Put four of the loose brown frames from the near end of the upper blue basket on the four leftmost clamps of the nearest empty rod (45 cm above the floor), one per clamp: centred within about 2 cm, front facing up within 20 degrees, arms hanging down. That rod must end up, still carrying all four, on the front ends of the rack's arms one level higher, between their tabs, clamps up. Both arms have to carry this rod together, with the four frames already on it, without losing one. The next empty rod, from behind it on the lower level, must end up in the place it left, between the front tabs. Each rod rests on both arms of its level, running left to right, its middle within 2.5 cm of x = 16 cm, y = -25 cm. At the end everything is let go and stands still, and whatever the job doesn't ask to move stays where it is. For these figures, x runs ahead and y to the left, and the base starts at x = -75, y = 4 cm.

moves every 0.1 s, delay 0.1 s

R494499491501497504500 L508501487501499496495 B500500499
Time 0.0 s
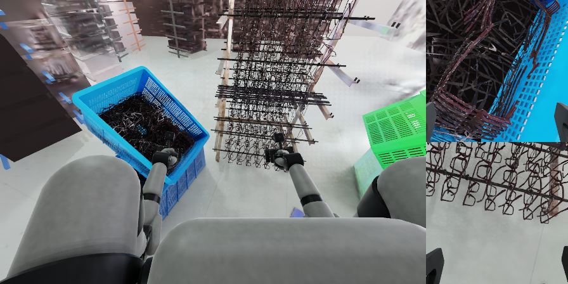C545 R585655386514566574598479500090e575602268 L440655385485566574598522501089e455602267

R488501478500494508500 L515503474501498493495
R486503470500493510500 L519509464501498491492
R495513473497497506500 L508512473499498495493
R492513473497496506495 L508509475499497495492
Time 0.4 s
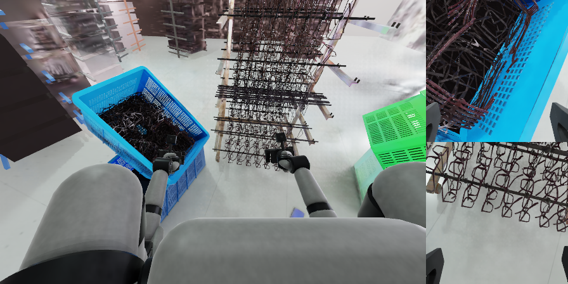C545 R581652382502564577599489506090e578604262 L447656377491565575599512501081e457606259

R487506472499494509495 L512503473501497493492e517510472
R487505468499493510500 L517504467502497491492e521511464
R493511474497496506500 L512512474499498494492
R491509476498496506500 L512510475499499494492
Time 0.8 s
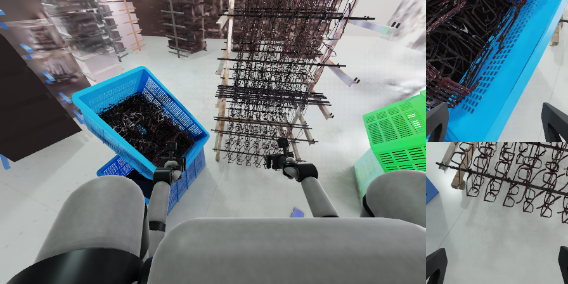C545 R577652374489563577599500514085e580605253 L452657368494565576600503505068e462609249

R487504474500494509500 L516503473501498492492
R485505469500493510500 L520505466502498490492
R491509475498496506500 L511509475500498494492
R489507476498495507495 L511506477501498494492
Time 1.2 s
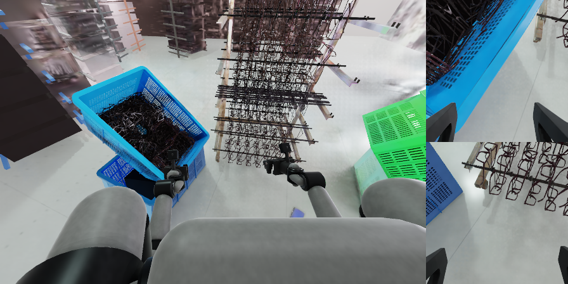C545 R573651367477560576597510522085e581605245 L458659358499564577599493507055e467610239

R487502474499494509495 L515500475502498492492e518500473
R486503469500493510495 L519504467502498490492e521498466
R489508476498496507500 L511508476500498494492
R487507473498494508495 L511505477501498495492
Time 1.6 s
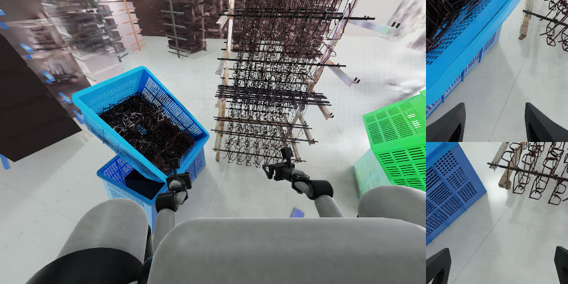C545 R569650359464556575593520529078e583605238 L465660348504563578598482509043e473610229

R482501468500491512500 L516500475503498493492
R486504470500493509500 L515503476501498493492
R485508467498494509500 L509506485499500496493
R480501465500492513500 L502499498e494499497
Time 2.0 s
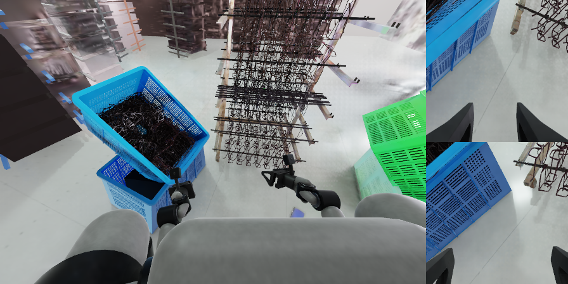C545 R564649350450550571587531539074e583604231 L469662340507561579596475512030e476609221

R485502470499493510500 L500496501e492499499
R485506468498493510495 L499498501
R481500466500491512495
R485502470500494509500 L499498501
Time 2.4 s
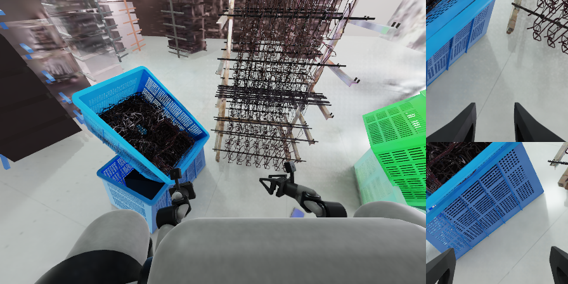C545 R558648340436539566576543548070e584602224 L470661340508561579596473510028e475608220

R485504470499494509496
R484500471500493511500
R486502471499493510500
R491505479498496506500
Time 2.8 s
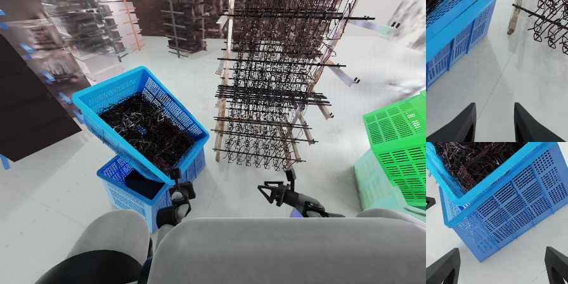C545 R552646331425528560564552557064e583601219 L470661340508560579596473511028e475608220

R494505482498497504500
R493503483499497505500 Le494499500
R493504482498497505500 Le493499500
R494505483498497505500e506494494
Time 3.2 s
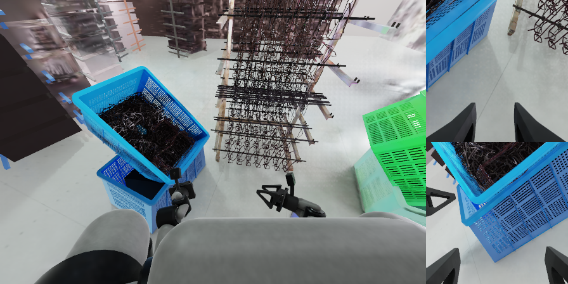C545 R549645326420523556558555560064e584600216 L470661340508560579596474511028e474608220

R494504485498498504500e507494494
R494505485498498503500
R492505485498497504500
R492504486498497504500
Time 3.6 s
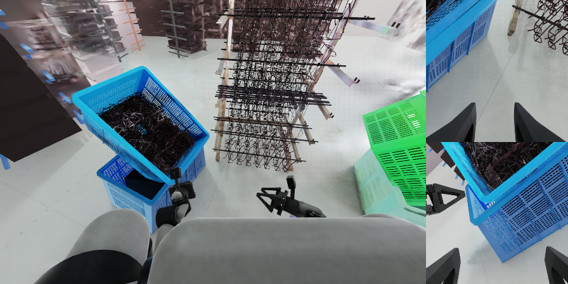C545 R548645323418519554554557562064e585598215 L470660340508560580596474510028e473608220

R494504487498498503500
R496504489498499502500
R497505491
R497504493
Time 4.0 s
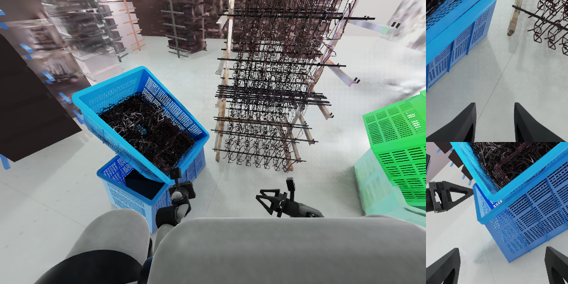C545 R547645321416518552551558563064e585598215 L470660340508560579596474511028e473608220

R497504493
R497504493
R497504493
R498503495
R499502497
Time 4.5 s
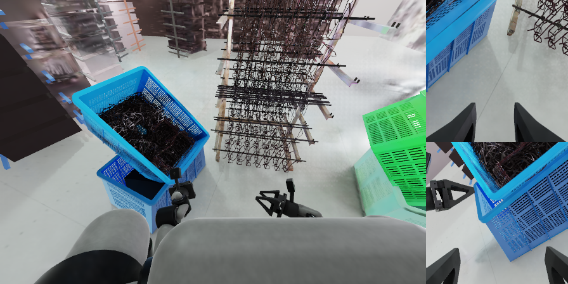C545 R547646320416518552551559562064e585598214 L470661340508560579596474511028e473608220

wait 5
B505500500
B510500501
B515500501
B518500501
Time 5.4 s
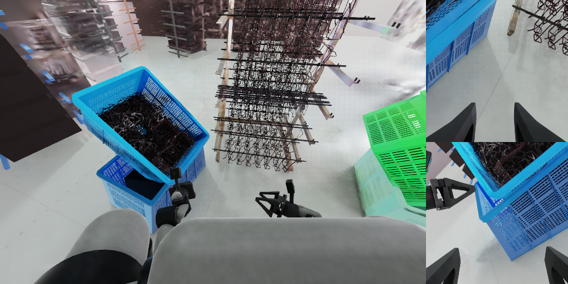C546 R544648318417518552551560562064e582599212 L468662340509560579596474510028e470609220

B519501502
B519501502
B519501502
B520501502
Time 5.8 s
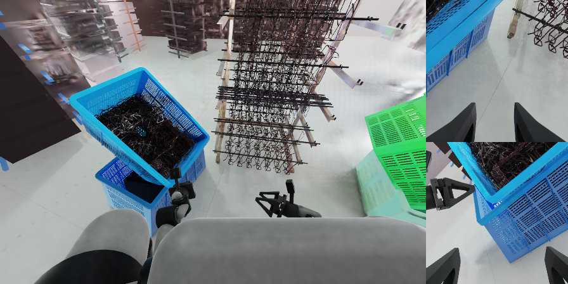C546 R546650316417518552551560561064e583601210 L469664338509560579596474509028e471612218

B520501502
B520501502
B520501502
B519500502
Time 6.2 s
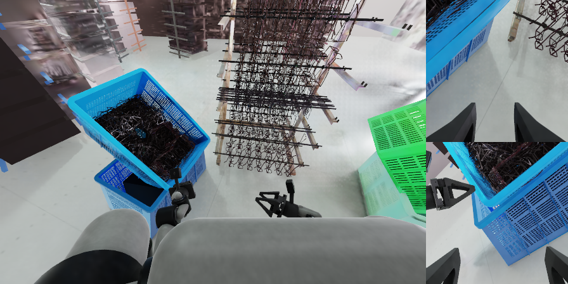C546 R551645321417518552551560562064e589596215 L475659343509560579596474510028e477606223

B519500502
B519501502
B519501502
B520501502
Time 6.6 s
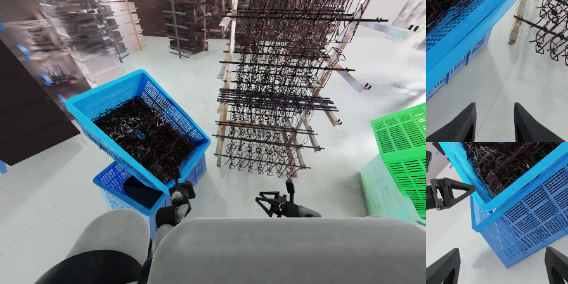C546 R544648318417518552551560561064e582599212 L468662340509560579596474509028e470610220

B520501502
B520501502
B520501502
B519501502
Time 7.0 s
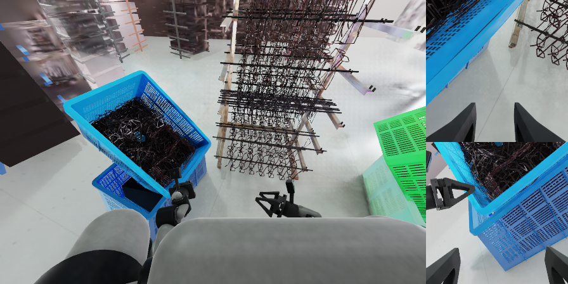C546 R545646317417518552551560561064e583597211 L469660339509560579596474509028e471608219

B519501501
B519500502
B519500502
B520501502
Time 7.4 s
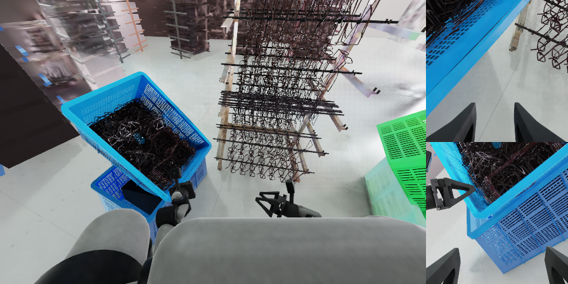C546 R548647317416518552551560562064e586598211 L471661339508560579596474510028e474608219

B520501502
B520501502
B520501502
B520501502
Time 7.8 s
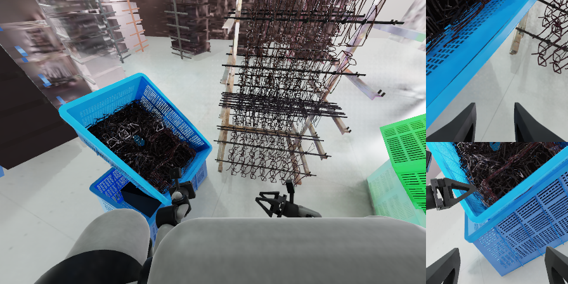C546 R547649318417518554552560561064e583600211 L471663341510560579596474508028e471610220

B519501502
B519501502
B519501502
B519501502
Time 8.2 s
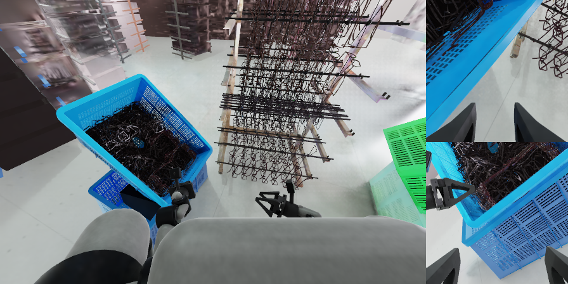C546 R553649318416518551550560562064e592600213 L476663339508560579596474511028e480611219

B520501502
B520501502
B520500502
B520500502
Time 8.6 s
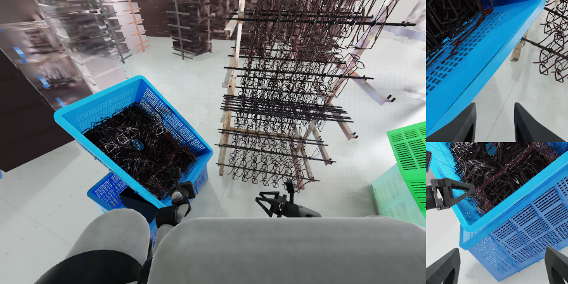C546 R544649319417518552551560562064e582600212 L468663340509560579596474510028e470610220

B519500502
B519501502
B519501502
B520501502
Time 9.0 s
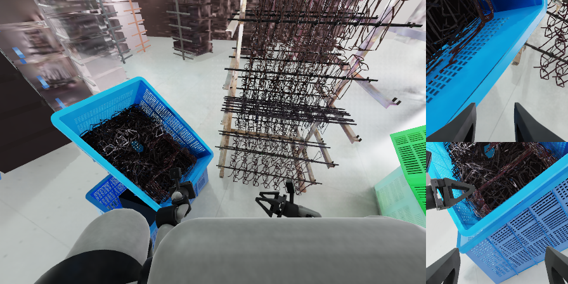C546 R548650318416518552551560562064e586601212 L471664339508560579596474510028e474612219

B520501502
B520501502
B520501501
B519501502
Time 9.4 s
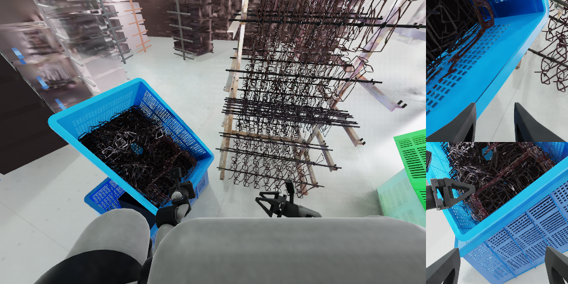C546 R549648318416518552551560562064e588599212 L473662339508560579596474510028e476610219

B519501502
B519501502
B519501502
B520501502
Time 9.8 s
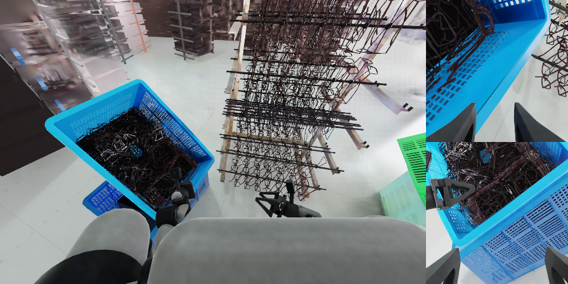C546 R545646321417518553552560561064e582597214 L469660343509560579596474509028e470608223

B520501502
B520501502
B520501502
B519501502
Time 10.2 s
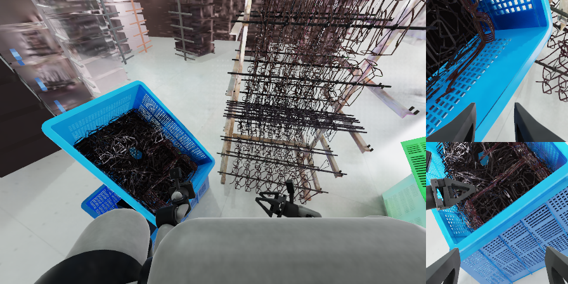C546 R547649317417518553552560561064e584600210 L471663339509560579596474509028e472610219

B519500502
B519500502
B519500502
B520501502
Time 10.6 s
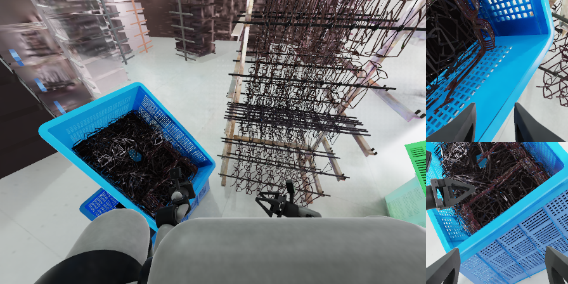C546 R549650316417518552551560561064e586601209 L472664337509560579596474509028e474612217

B520501502
B520501502
B520501502
B520501502
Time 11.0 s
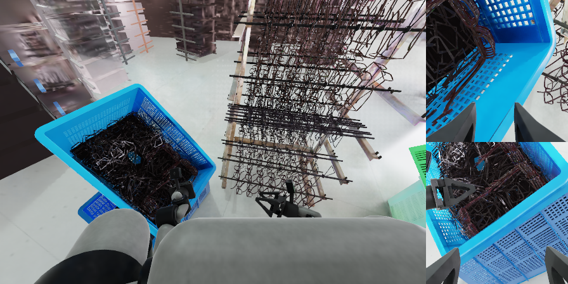C546 R548647317417518553552560561064e584598210 L472661340510560579596474508028e472609219

B519501502
B519501502
B519501502
B519501502
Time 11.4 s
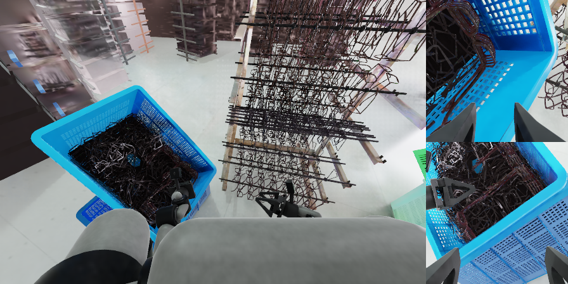C546 R548649319416518552551560562064e586600213 L471663340508560579596474510028e474610220

B520501502
B520501502
B520501502
B520501501
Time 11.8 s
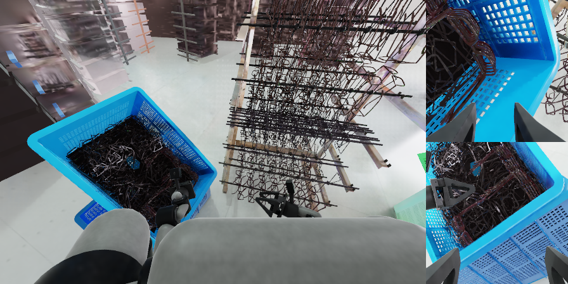C547 R546648320416518552551560562064e584599214 L469662341508560579596474510028e472610221

B519501501
B519501502
B519500502
B520500502
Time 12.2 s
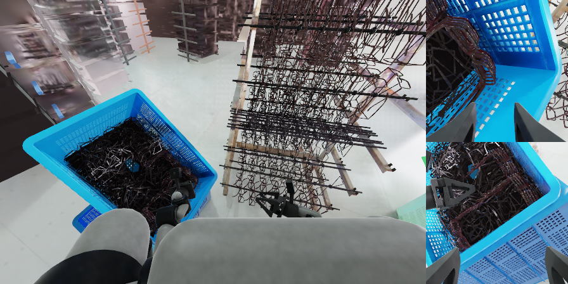C546 R545648318417518553552560561064e582599211 L469662340510560579596474508028e470609220

B520500502
B520501502
B520501502
B519501502
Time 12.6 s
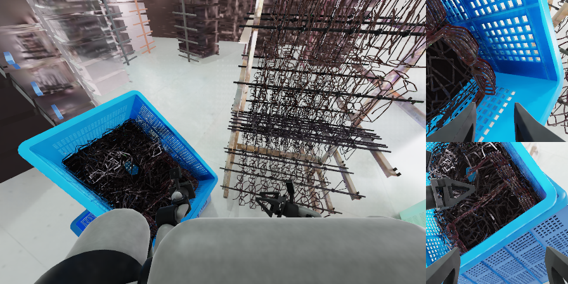C545 R547646319418518554552560560064e582597212 L471660342510560579596474508028e470607222

B519501502
B519501502
B515501501
B510501501
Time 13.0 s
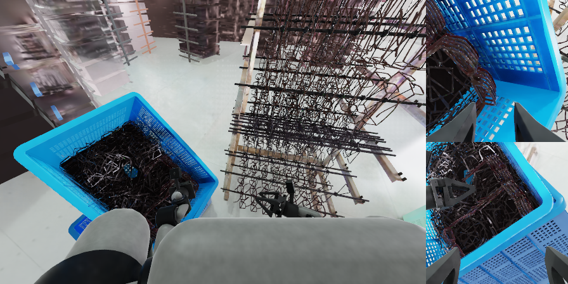C547 R547650316417518553552560561064e584601209 L471664338509560579596474509028e472611218

B505501501
hold
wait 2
L499507499500494495500
L497515498500489491500
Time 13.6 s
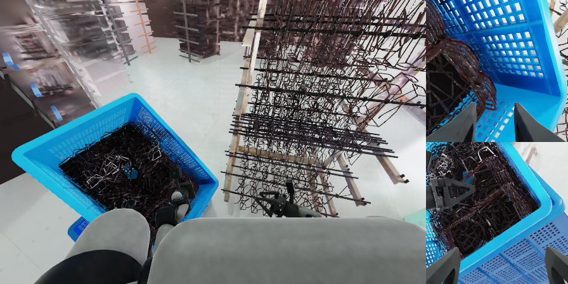C546 R548649315417518553552560561064e584600209 L472663338510560580596473509028e473611218

L496519497500486488500
L494521494499485488500
Re500500500 L497512496499491493500e511500502
L497512497500491493500
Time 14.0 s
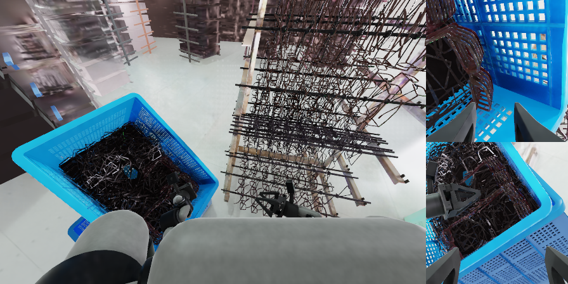C546 R548649315417518553552560561064e584600209 L471669338505559581588459524028e481611219

Re500500500 L497508498500494496500e502500501
L497513496499491493500
Re500500500 L497508498500494496500e501500502
L496511502500494496500
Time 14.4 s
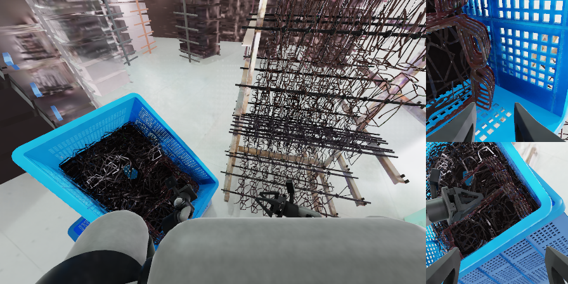C546 R548649315417518553552560561064e584600209 L470673337502558581581452532028e483611220

Re500500500 L497506502500497498500e496501504
L497506505500497497500
L496504506500497498500
L496505507
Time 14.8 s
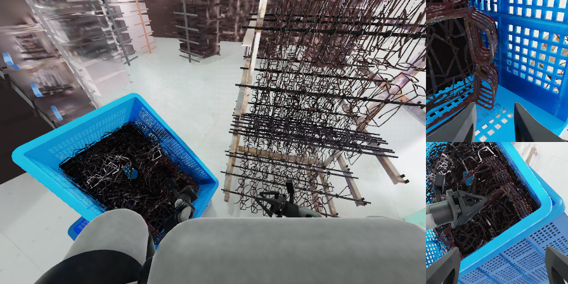C546 R548649315417518553552560561064e584600209 L470676338501559581578448536028e483612222

L496503507
L495502508
Re500500500 L497501505e498501505
L497501505
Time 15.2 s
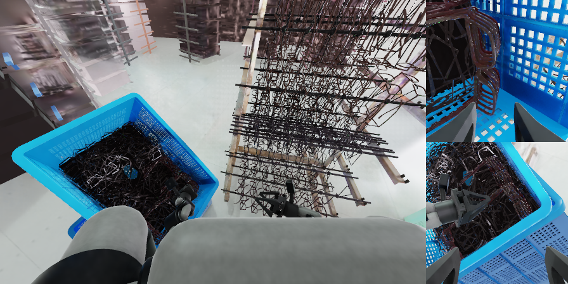C546 R548649315417518553552560561064e584600209 L470678340501559581577448537028e483612225

L497502506
L497503506
L496501504
L496500503
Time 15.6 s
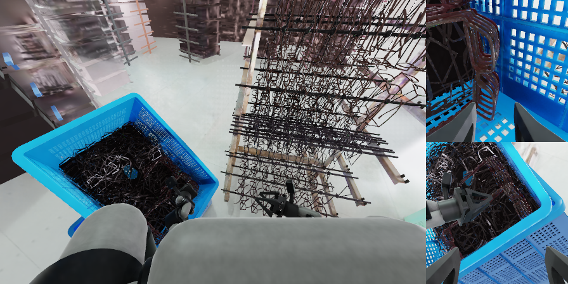C546 R548649315417518553552560561064e584600209 L470679342501559581577448537028e482613227

L497499501
L498499501
L498499501
L498499501
L498499501
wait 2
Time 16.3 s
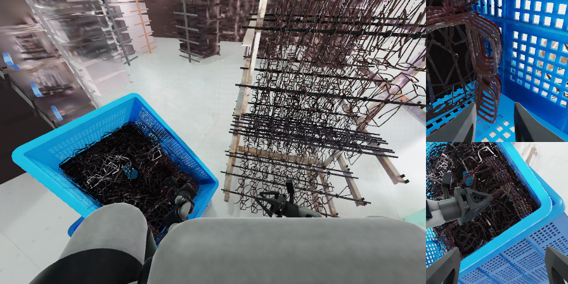C546 R548649315417518553552560561064e584600209 L469679342500559581577448538028e482613228

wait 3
L498505509
Re500500500 L498505509e495501510
L498506515
L498508520
L497512523
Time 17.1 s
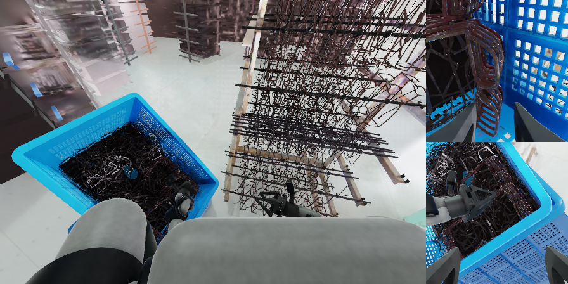C546 R548649315417518553552560561064e584600209 L467681346499559580576448539028e481613232

L496508524
L497507523
L499505517
L499504513
